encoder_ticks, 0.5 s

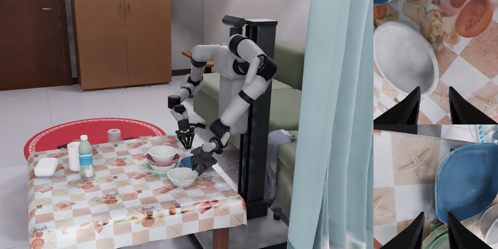R joints 3 52 -40 -135 -70 -46 -62, 224 4 72, -5 42 -91, -8 90 42, 26. L joints -52 78 -89 -97 -54 -24 -4, 292 293 87, 21 -36 -91, -45 79 -42, 32. Camera 881 1759 873, -33 -88 -34, -94 35 0
2084,2637,1597,513,1256,1524,1347,26,1456,2932,1034,941,1436,1772,2000,32

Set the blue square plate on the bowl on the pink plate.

2111,2562,1580,596,1167,1503,1379,27,1456,2932,1034,941,1436,1772,2000,33
